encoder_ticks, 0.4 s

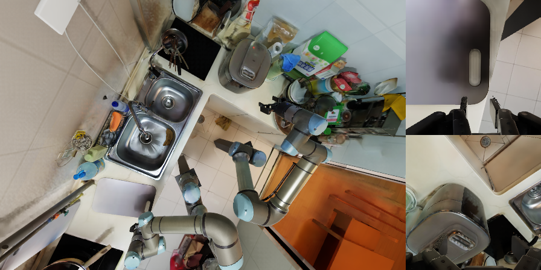R joints 44 -126 110 -95 -70 -40, 378 -323 422, 48 1 -87, 1 100 2, 87. L joints 170 -102 130 -118 -90 298, -70 634 135, 0 -1 -100, -61 -79 1, 33. Camera 462 199 1233, -14 -15 -98, -39 -90 19
2552,611,3302,963,1256,1592,87,3984,883,3525,705,1021,5443,33

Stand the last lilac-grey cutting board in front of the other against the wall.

2552,611,3302,963,1256,1592,88,4012,943,3609,561,1021,5472,33
